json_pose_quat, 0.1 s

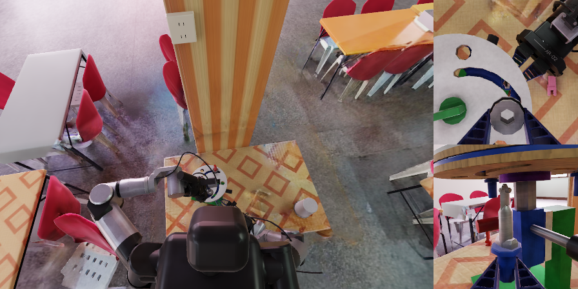R 308 -10 138, 62 77 16, 78 -63 -3, 16. L 307 24 299, 7 -51 -86, -99 -13 0, 33. Camera 37 -32 1314, 48 2 -88, 0 -100 -2
{"right": {"position": [0.308, -0.010, 0.138], "rotation": [0.336, -0.589, -0.270, -0.684], "gripper": 0.016}, "left": {"position": [0.307, 0.024, 0.299], "rotation": [0.174, 0.726, -0.634, 0.199], "gripper": 0.033}}

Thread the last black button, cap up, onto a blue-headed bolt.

{"right": {"position": [0.309, -0.007, 0.141], "rotation": [0.336, -0.585, -0.281, -0.683], "gripper": 0.000}, "left": {"rotation": [0.175, 0.726, -0.634, 0.199], "gripper": 0.000}}
